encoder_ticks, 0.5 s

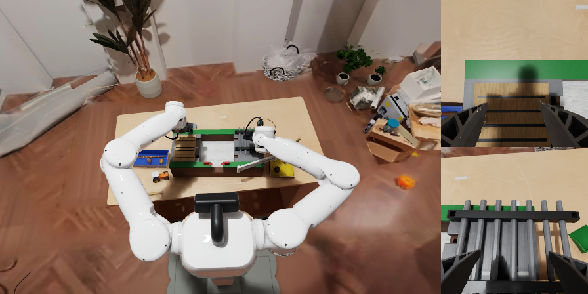R joints -6 -33 -2 -108 132 25 -63, 519 -200 196, 58 -3 -82, -5 -100 -1, 72. L joints -18 -61 35 -73 -156 41 41, 577 165 189, 31 -2 -95, -5 -100 0, 51. Camera -173 -20 1273, 52 0 -86, -4 -100 -2
1983,1670,2025,821,3549,2327,1332,72,1841,1360,2450,1217,276,2512,2515,51

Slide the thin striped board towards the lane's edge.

1983,1670,2025,821,3549,2327,1332,73,1947,1267,2450,1410,340,2544,2425,50
